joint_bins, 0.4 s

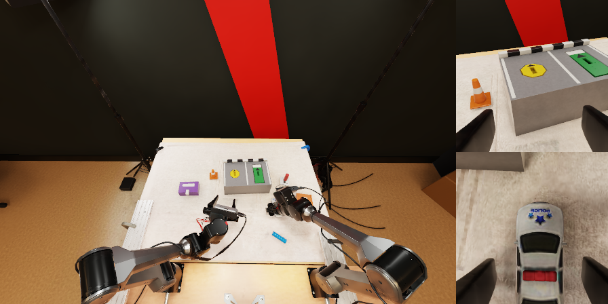R joints 29 79 -35 27 9 12, 278 -164 35, 41 5 -91, 13 -99 0, 67. L joints -58 72 -14 -31 -43 -21, 260 81 151, 94 -22 -24, -23 -97 1, 68. Camera -68 43 876, 63 4 -77, 2 -100 -3

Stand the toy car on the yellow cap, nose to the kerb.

126 136 129 119 127 126 174 128 128 128 128 128 128 178
